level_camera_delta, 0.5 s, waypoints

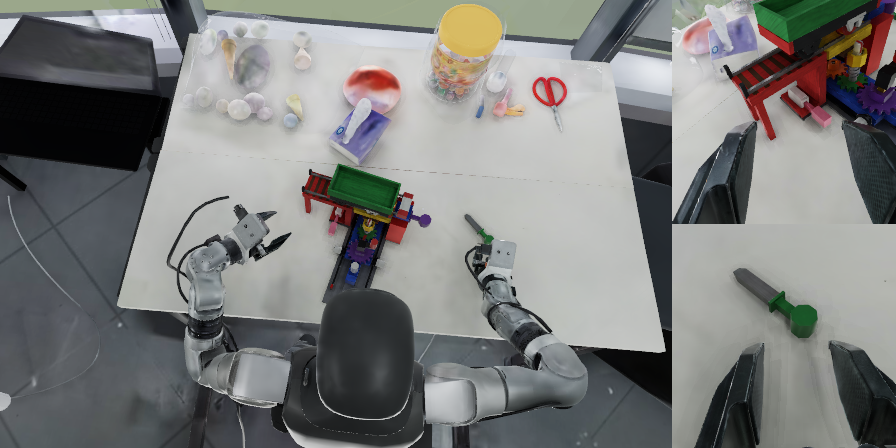R 358 956 338, 17 54 82, 98 -4 -17, 37. L -99 833 347, 71 36 61, 59 18 -79, 47. Camera 993, 2 92 39, 100 -2 0

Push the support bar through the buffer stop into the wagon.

R504503503500500499499 L489502501483498489501
